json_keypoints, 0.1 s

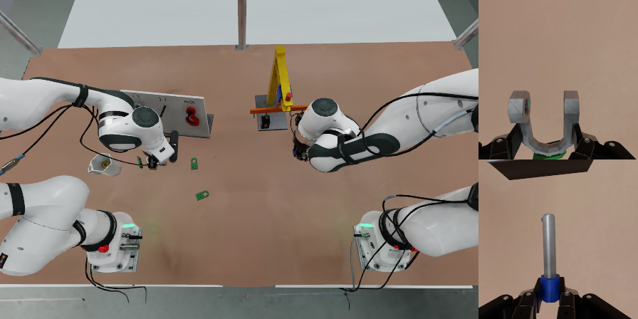R 312 -221 54, 0 0 -100, -100 -9 0, 22. L 288 391 54, -1 27 -96, -100 -5 -1, 60. Camera -53 19 935, 36 1 -93, -1 -100 -1
{"right": {"points": [313.0, -220.8, 173.8, 333.6, -218.6, 53.7, 291.3, -222.5, 53.9]}, "left": {"points": [288.7, 358.1, 169.6, 247.5, 388.8, 54.0, 327.8, 393.0, 54.4]}}

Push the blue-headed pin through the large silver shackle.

{"right": {"points": [309.2, -225.0, 177.2, 318.1, -224.1, 57.2, 298.2, -226.0, 57.3]}, "left": {"points": [288.8, 358.0, 169.7, 267.4, 389.8, 54.2, 308.1, 391.9, 54.5]}}
